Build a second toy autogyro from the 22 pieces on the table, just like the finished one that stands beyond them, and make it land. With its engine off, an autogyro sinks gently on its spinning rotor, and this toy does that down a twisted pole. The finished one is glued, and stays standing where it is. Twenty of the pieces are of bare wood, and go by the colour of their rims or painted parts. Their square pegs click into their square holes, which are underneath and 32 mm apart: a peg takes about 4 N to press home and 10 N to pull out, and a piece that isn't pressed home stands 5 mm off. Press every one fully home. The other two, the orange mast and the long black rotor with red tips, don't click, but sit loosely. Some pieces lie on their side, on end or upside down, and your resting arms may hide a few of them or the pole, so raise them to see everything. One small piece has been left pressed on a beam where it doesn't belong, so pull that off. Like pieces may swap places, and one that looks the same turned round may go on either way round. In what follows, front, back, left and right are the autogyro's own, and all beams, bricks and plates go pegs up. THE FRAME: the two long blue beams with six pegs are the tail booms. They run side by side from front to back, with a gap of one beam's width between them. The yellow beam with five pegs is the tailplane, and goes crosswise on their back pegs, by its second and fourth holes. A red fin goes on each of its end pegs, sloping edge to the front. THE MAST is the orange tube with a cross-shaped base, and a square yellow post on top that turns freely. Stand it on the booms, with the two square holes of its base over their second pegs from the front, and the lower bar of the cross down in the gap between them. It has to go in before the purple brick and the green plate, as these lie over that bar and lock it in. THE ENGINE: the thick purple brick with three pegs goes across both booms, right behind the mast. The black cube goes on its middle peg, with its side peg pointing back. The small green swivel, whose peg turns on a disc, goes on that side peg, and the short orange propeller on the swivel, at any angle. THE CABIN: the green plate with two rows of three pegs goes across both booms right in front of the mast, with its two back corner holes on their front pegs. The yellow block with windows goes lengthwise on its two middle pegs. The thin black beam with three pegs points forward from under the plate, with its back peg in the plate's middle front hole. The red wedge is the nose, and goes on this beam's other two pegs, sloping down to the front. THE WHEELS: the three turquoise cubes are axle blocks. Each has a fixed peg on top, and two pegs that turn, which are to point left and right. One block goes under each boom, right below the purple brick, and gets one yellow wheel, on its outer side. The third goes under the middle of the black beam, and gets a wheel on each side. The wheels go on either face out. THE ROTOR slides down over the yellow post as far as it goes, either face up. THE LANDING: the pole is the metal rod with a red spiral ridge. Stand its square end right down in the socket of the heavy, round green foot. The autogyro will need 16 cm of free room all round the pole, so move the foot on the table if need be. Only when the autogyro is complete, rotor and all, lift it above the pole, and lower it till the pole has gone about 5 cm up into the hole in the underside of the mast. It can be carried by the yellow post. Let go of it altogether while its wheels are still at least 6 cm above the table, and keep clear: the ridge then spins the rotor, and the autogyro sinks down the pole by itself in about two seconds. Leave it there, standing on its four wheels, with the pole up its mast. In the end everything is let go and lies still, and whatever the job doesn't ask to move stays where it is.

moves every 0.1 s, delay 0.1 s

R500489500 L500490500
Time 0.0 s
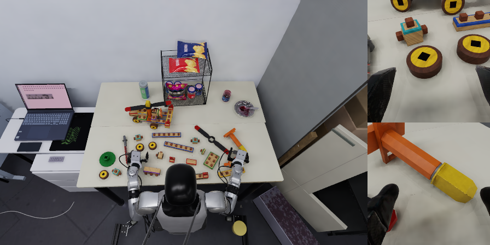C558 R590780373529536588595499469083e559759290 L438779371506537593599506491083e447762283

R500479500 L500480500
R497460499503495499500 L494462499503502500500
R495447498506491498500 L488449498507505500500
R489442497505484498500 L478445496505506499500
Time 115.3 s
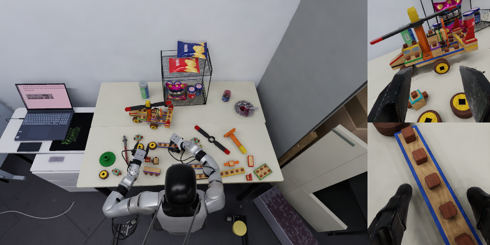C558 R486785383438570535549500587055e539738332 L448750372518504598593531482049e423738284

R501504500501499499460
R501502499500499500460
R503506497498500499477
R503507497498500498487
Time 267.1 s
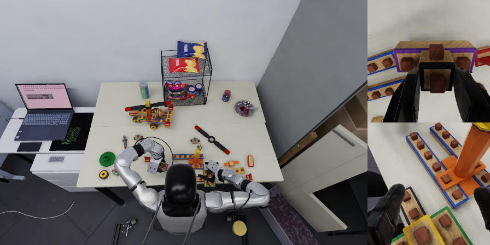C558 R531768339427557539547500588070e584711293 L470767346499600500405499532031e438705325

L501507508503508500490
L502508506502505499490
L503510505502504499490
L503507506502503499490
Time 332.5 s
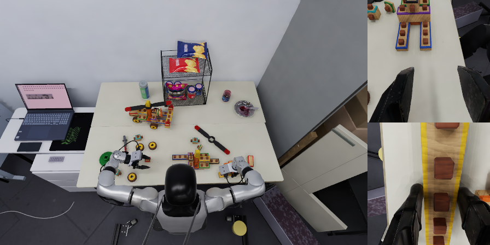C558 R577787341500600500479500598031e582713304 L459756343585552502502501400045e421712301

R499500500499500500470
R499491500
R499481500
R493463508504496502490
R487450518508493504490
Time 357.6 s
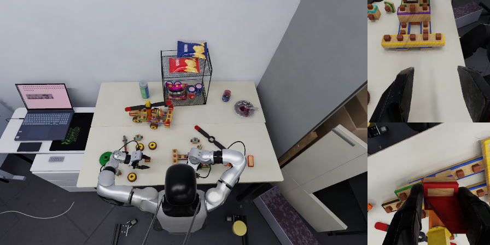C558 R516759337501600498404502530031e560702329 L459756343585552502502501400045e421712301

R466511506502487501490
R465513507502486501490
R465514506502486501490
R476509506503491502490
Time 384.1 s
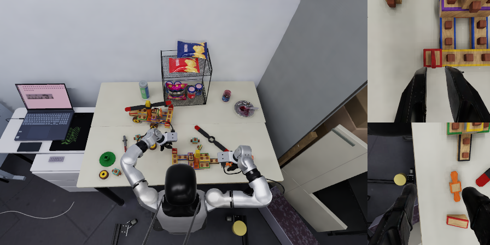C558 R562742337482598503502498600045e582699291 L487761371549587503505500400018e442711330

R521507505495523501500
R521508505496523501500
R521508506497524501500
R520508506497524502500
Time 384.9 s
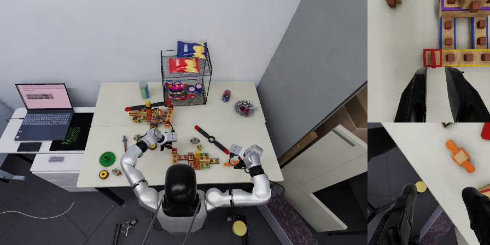C558 R576747340480598506555506583045e581700294 L487761371549587503505500400018e442711330

R520512507501523505500
R520513508502523505500
R520514508503523505500
R522515509504523504500
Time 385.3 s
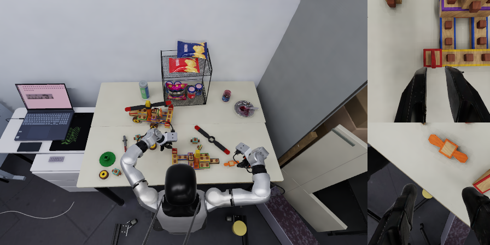C558 R583751343478597513575508566045e581700295 L487761371549587503505500400018e442711330

R522516510505523504500
R523518511506523503500
R523519512507523503500
R525521513508522502500
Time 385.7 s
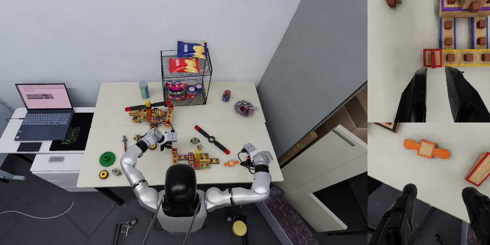C558 R591758346480595524590508544045e582701297 L487761371549587503505500400018e442711330

R526523514510522502500
R526523514511521500500
R524521514510519499500
R520516513509515499500
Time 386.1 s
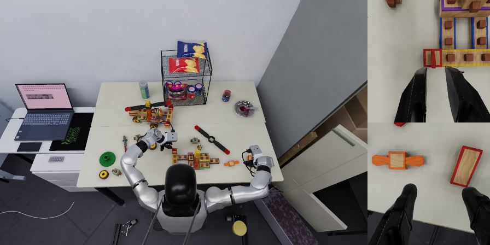C558 R598766350486592537597506521045e582704300 L487761371549587503505500400019e442711330

R517513510507512498500
R515511507506510498500
R513509505505508498500
R512508504504507498500
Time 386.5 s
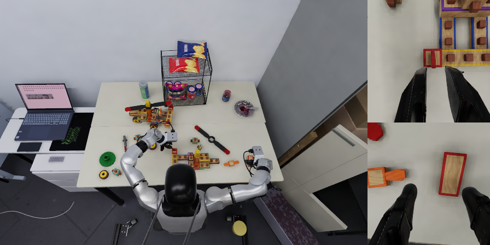C558 R603772354492589546599504510045e582706303 L487761371549587503505500400019e442711330

R511506503503506498500
R510506502502506498500
R510505501502505498500
R510506501502505498500
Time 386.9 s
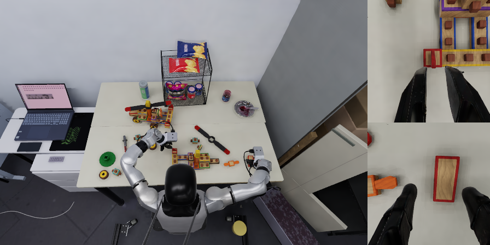C558 R604774355496587549600502504045e582708304 L487761371549587503505500400019e442711330

R510505501502505498500
R508502500501504498500
R507500498
R505500498
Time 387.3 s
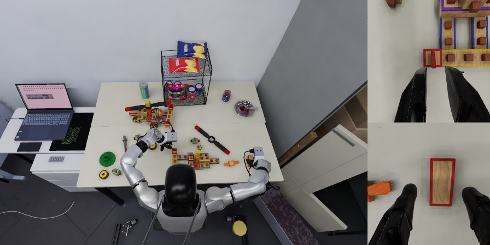C558 R606776356499586551600501501045e582709305 L487761371549587503505500400019e442711330

R504500498
R504500497
R504500497
R503500498
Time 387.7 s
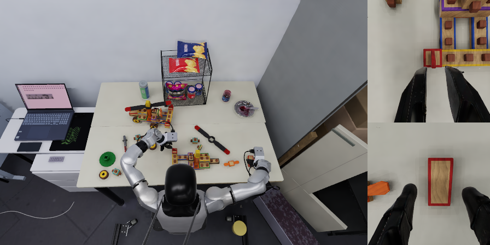C558 R606776356500586551600500500045e582709305 L487761371549587503505500400019e442711330

R502500499
R502499499
hold
hold
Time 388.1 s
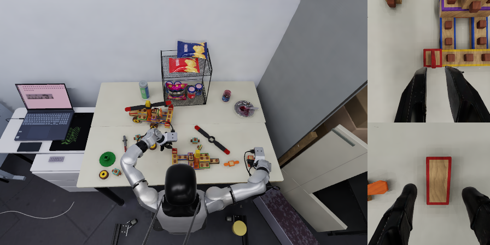C558 R607776356500586551600500500045e582710305 L487761371549587503505500400019e442711330

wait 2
R501506502
R501513504
R502518507
R501519509
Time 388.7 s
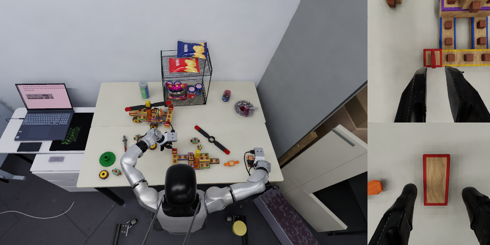C558 R607779356501587550600499499045e581712306 L487761371549587503505500400019e442711330

R502517509
R503514507
R502508506
R501505505
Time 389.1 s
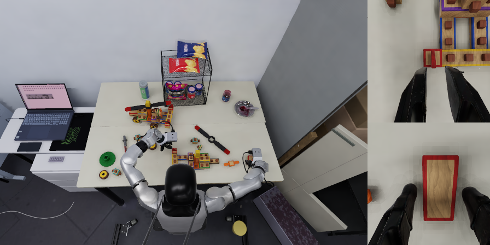C558 R607786358501587550600500500045e580718310 L487761371549587503505500400019e442711330

R501502504e501509497
R500502502e501508496
R500499502
R498496506
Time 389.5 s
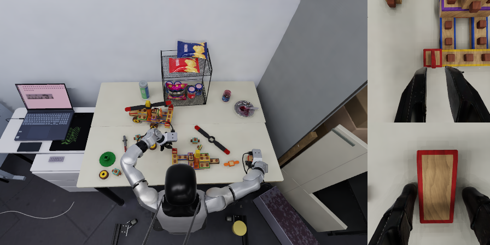C558 R608787358501587550600500499045e580721309 L487761371549587503505500400019e442711330

R499499502500500500460
R499500501500500500460
R499500501500500500469
R499500501500500500470
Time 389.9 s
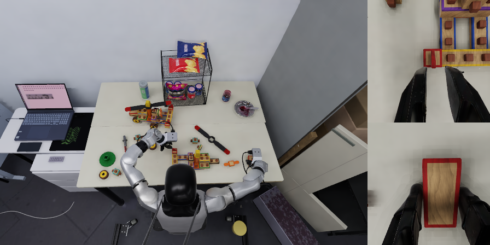C558 R607787359501586551600500499031e580720309 L487761371549587503505500400019e442711330

R499500501500500500470
R499490501
R499480501
R489481500500492501490
R480489498499484501490
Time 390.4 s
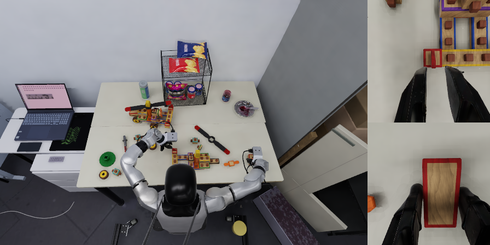C558 R607782360500586551600500500031e581717309 L487761371549587503505500400019e442711330

R474494498499479500490
R472495499500477500490
R472495499500477500490
R472495500500477500490
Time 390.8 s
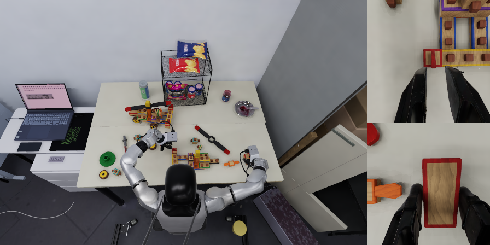C558 R599779359488586549597500523031e581713306 L487761371549587503505500400019e442711330

R472495500500477500490
R472496499500476500490
R473496498500476500490
R473496499500477500490
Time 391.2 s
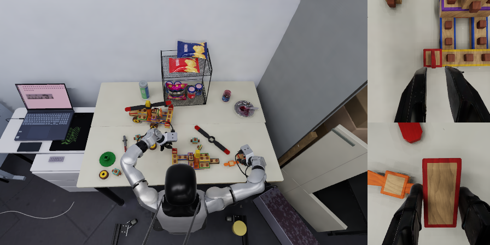C558 R590778359475586544587500549031e582712306 L487761371549587503505500400019e442711330

R473496499501477500490
R473496499501477500490
R471497499500476500490
R471497500500477500490
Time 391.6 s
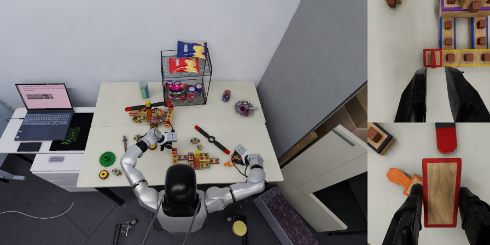C558 R581777359465586536571500570031e581711306 L487761371549587503505500400019e442711330

R471498499500477500490
R471498499500477501490
R471498499500476501490
R471498499501476501490
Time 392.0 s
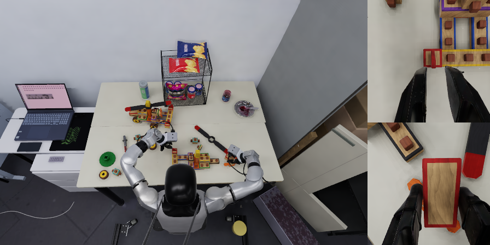C558 R572776358456587524549500587031e580712309 L487761371549587503505500400019e442711330

R473498500501477500490
R472498500501477500490
R481498501501485500490
R484498500501486501490
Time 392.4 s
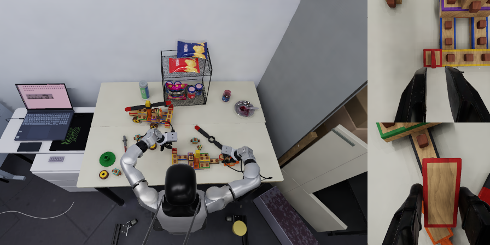C558 R563776358452587512525500597031e579713312 L487761371549587503505500400019e442711330

R483498501501486501490
R481498502501486501490
R487497502501491501490
R489499501501492501490
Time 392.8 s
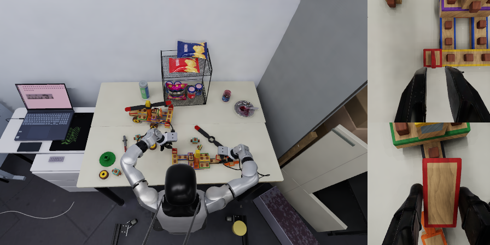C558 R559776357451587504510501600031e577714315 L487761371549587503505500400019e442711330

R489499502501493501490
R488500502501492502490
R488499502501492502490
R488500502502492502490
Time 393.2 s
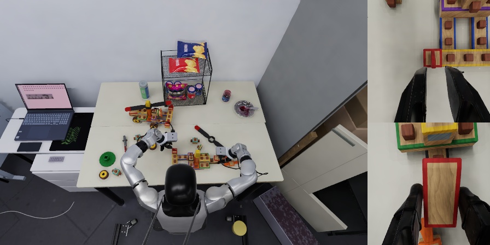C558 R556777357450587500501501600031e576715316 L487761371549587503505500400019e442711330

R490500501501493501490
R492499502501495501490
R495498502
R496497502
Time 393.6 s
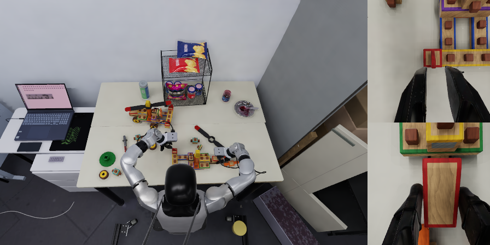C558 R554778357450587497495501600031e575716318 L487761371549587503505500400019e442711330

R495497502
R495497502
R496498502
R497498501
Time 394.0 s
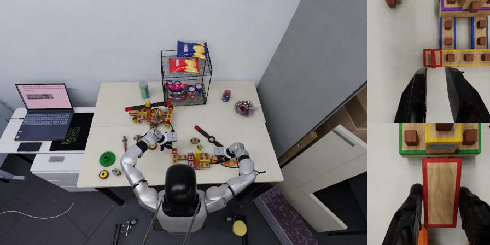C558 R554778358450587497494500600031e575716318 L487761371549587503505500400019e442711330

R498499501
hold
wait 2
R497501499
R495503499
